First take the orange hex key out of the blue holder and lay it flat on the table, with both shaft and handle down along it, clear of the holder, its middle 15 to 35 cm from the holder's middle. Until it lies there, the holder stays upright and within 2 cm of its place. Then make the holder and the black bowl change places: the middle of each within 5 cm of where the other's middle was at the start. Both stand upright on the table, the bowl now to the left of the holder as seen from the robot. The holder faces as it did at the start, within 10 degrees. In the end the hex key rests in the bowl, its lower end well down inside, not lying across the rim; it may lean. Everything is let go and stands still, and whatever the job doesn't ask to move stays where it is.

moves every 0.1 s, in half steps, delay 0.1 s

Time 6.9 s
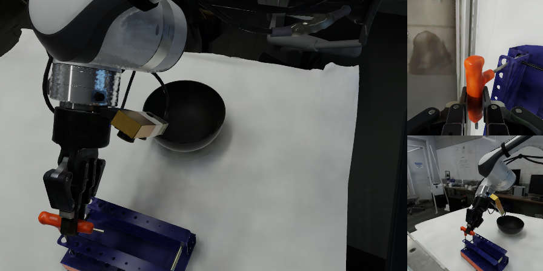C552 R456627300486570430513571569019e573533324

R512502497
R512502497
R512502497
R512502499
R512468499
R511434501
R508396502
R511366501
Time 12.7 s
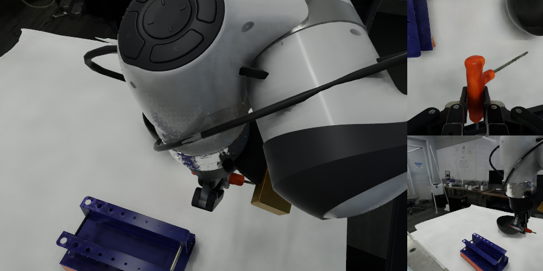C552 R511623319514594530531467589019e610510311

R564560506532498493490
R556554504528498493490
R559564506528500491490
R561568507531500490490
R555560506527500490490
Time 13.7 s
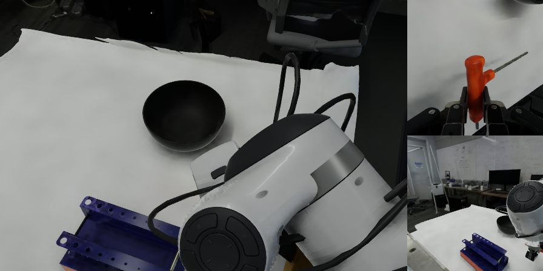C552 R526644324523578558530438572019e600514307

R505552489
R503544488495496502490
R502540487495496502490
R502534487495496502490
R502532490495496502490
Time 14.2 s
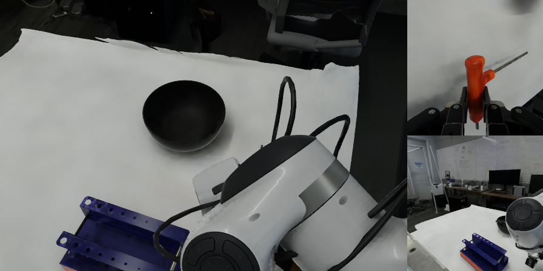C552 R527651324523577559530437571019e595516307

R502532490495496502490
R502530492495496502490
R502528492495496502490
R502526492494496499490
R502520492494496499518
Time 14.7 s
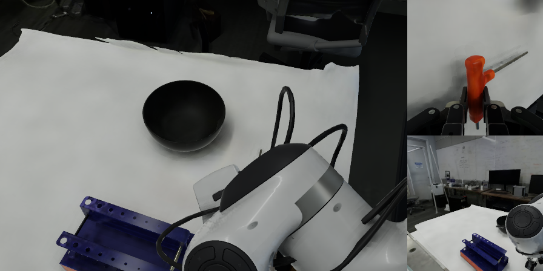C552 R527654324523577559530436571019e593517307

R500516491493496501518
R500512491495496502518
R500512491495496502510
R500512491495496502500
R500512491495496502500
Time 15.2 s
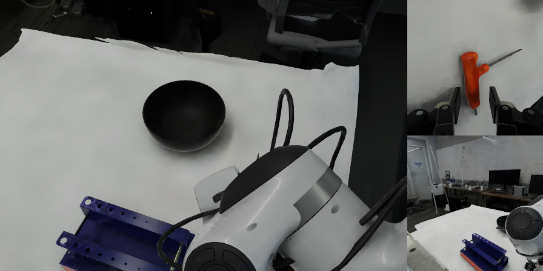C552 R527655324523577559530436571037e592517307

R500512491493496501500
R500512491493496501500
R501512489493496501500
R501512489493496501500
R501512489494496499500
R502512490494496499500
R502512490494496499500
R502510490494496499500
R502510490494496499500
R502510490494496499500
R502510490494496499500
R502510490494496499500
R502510492494496499500
R503508493496496500500
R506506496
R508504497
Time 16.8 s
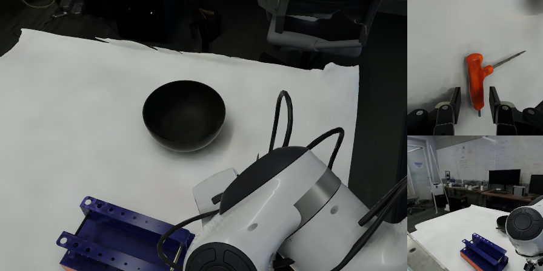C552 R526656323522578558530438572037e592518307

R507502499
R507502499
R505502498
R500470482
R493438468
R487408481488506507500
R487382498478516514500
R494382531469524519500
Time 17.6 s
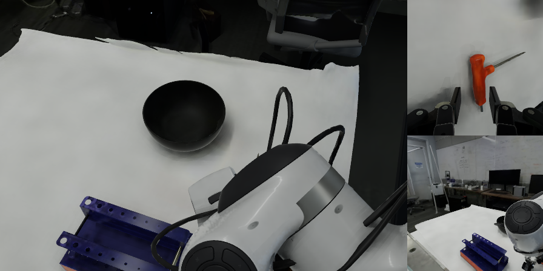C552 R523651320520581556532441574037e595516307

R501390558466528521500
R504414577462526524500
R506438580461526526500
R511462561470518521500
R509480560474516517504
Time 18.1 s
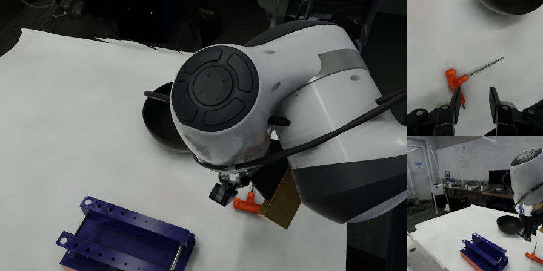C552 R519634332516592535552462577037e610510312

R505492560477514516500
R498500570474514517500
R501500554481510513500
R499500559481510513500
R496502560481510513500
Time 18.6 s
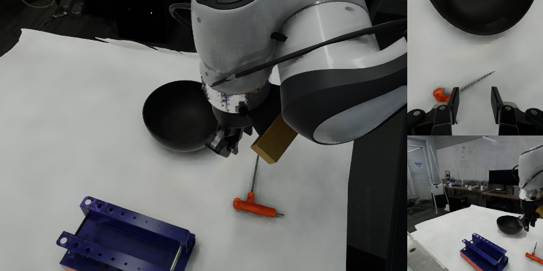C552 R518633346509597522562477575041e614509316

R491504571478512514500
R492506558481510511500
R487508565481510511507
R479508568481512513508
R474510578480512515506
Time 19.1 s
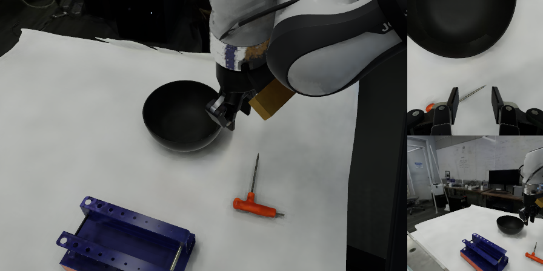C552 R517633359503599511569490571045e614510319

R478508565484510510500
R476510570484510510500
R473508567483510512500
R470508568483510512500
R475508568486510511500
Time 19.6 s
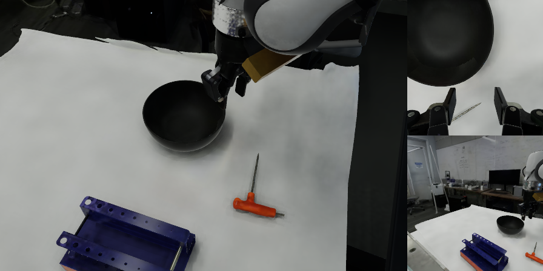C552 R514634372496600501575502566049e609511323

R478508547489506508500
R478506536490504506506
R480506528490504506506
R481504526490504506500
R484504524491502505500
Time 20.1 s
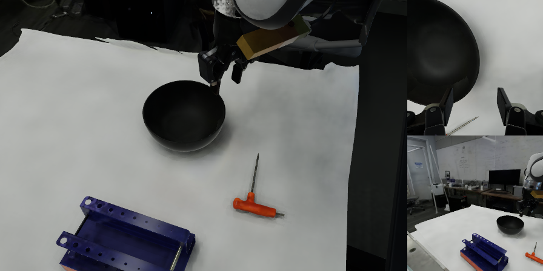C552 R512635381491600496578509562055e605513326

R487502523491502505500
R487502518492502503500
R489502515492502503500
R489502515492502503500
R491502509492500503500
